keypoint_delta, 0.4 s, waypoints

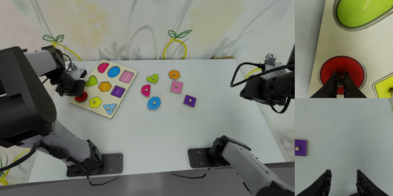R 363 395 231, 11 93 35, 95 0 -32, 33. L -294 554 310, 1 99 11, 99 0 -11, 10. Camera 578, 3 88 47, 100 -4 0

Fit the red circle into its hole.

R500500500495500502504500499 L502500501488500502507500499
